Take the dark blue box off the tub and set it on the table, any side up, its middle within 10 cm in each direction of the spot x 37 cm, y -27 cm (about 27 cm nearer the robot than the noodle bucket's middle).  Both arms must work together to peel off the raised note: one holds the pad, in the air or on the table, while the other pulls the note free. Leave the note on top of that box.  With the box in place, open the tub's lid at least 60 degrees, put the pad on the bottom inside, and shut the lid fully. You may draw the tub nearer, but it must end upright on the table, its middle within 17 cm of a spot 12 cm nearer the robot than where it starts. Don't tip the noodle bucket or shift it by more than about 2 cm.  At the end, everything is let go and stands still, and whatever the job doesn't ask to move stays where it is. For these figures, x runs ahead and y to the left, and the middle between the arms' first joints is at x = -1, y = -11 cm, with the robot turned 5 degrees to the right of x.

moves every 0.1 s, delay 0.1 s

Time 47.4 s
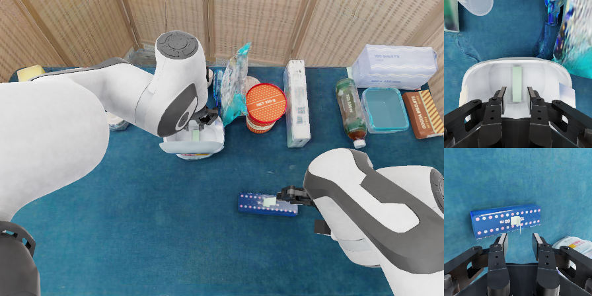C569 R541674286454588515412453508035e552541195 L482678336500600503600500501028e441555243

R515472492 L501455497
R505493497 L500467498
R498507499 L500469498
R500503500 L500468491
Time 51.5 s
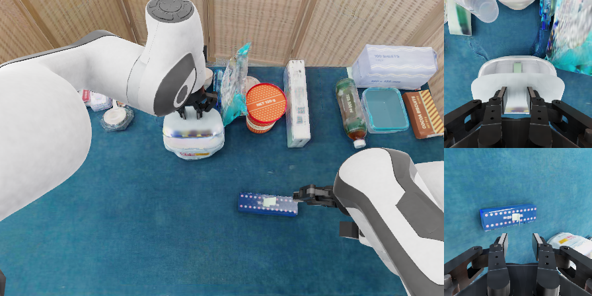C569 R547664284454588514412453509035e546540183 L482667338500600500600500501028e441551238

L500513506
L500516507
L500514506
L500509503
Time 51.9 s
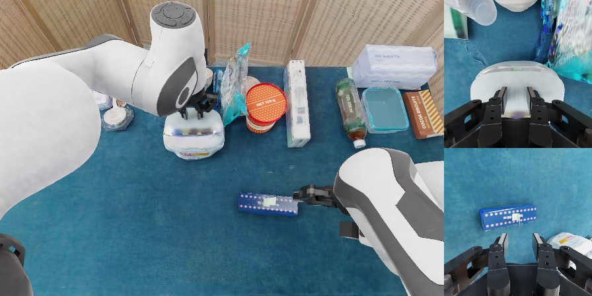C569 R547664284454588514412453509035e546540183 L482673340500600500600500501028e441554243

L500506501
L500508501
L500509500
L500506500
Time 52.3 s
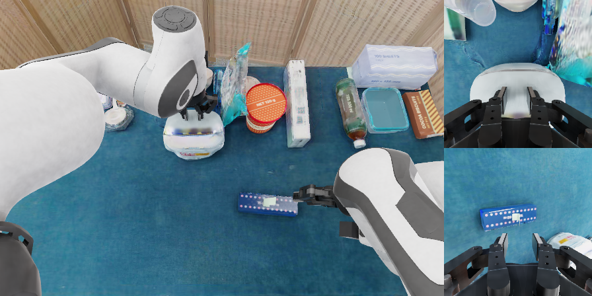C569 R547664284454588514412453509035e546540183 L482675341500600500600500501028e442555244

L500506500
L500507500
L500506500
L500504500
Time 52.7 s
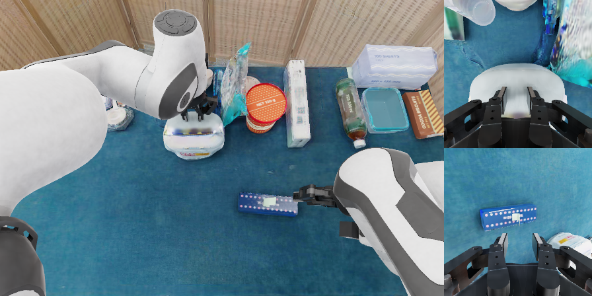C569 R547664284454588514412453509035e546540183 L482677341500600500600500501028e442556245

L500504500
L500504500
L500504500
L500504500
L500504500
L500504500
L500484498
L500464497
L500448490
L500447485
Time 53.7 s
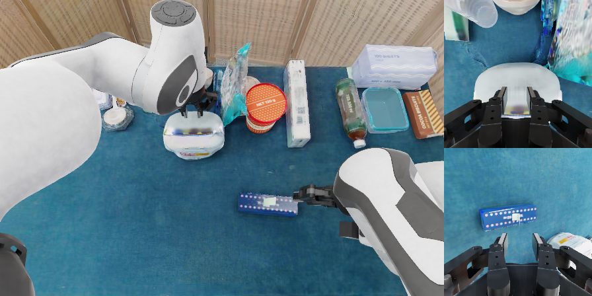C569 R547664284454588514412453509035e546540183 L482671341500600501600500501028e442554242

L500475488
L500496496
L500507501
L501503501
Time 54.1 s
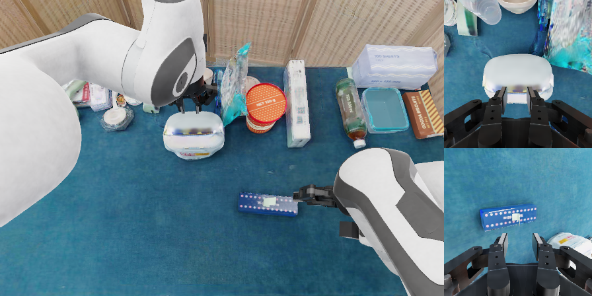C569 R547664284454588514412453509035e546540183 L482657337500600500600500501028e441549234

L500498500
hold
hold
hold
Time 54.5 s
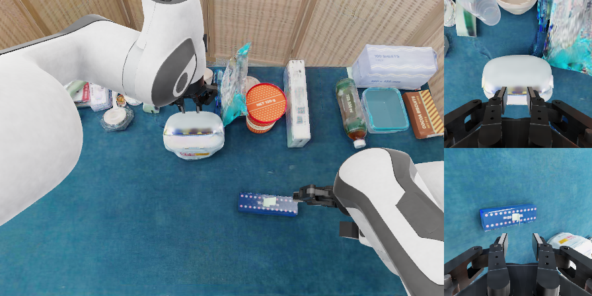C569 R547664284454588514412453509035e546540183 L482658337500600500600500501028e441549234

hold
hold
hold
hold
hold
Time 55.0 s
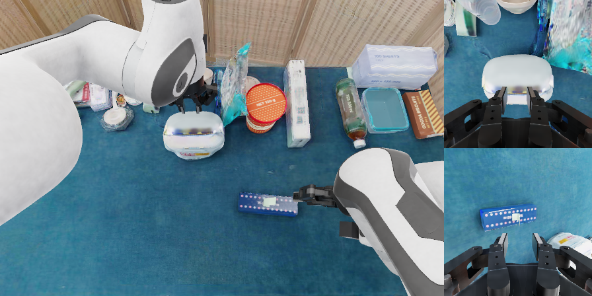C569 R547664284454588514412453509035e546540183 L482658337500600500600500501028e441549234

hold
hold
hold
hold
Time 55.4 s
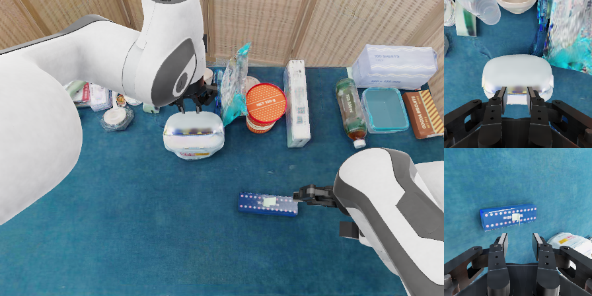C569 R547664284454588514412453509035e546540183 L482658337500600500600500501028e441549234

hold
hold
hold
hold
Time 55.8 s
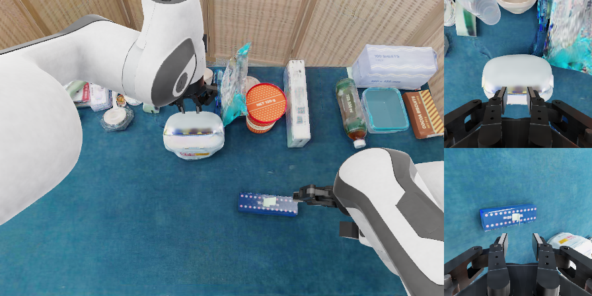C569 R547664284454588514412453509035e546540183 L482658337500600500600500501028e441549234

done
